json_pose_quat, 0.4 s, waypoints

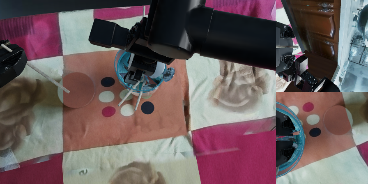R 444 16 86, 10 24 -97, 94 -35 1, 10. L 420 225 344, 61 -72 -31, -68 -69 26, 4. Camera 167 37 903, 26 -4 -97, -14 -99 0
{"right": {"position": [0.444, 0.016, 0.086], "rotation": [0.071, -0.815, -0.564, -0.108], "gripper": 0.010}, "left": {"position": [0.420, 0.225, 0.344], "rotation": [0.319, 0.775, -0.234, 0.493], "gripper": 0.004}}

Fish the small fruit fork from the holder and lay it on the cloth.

{"right": {"position": [0.451, 0.038, 0.235], "rotation": [0.086, -0.811, -0.565, -0.125], "gripper": 0.000}, "left": {"rotation": [0.319, 0.775, -0.234, 0.492], "gripper": 0.000}}
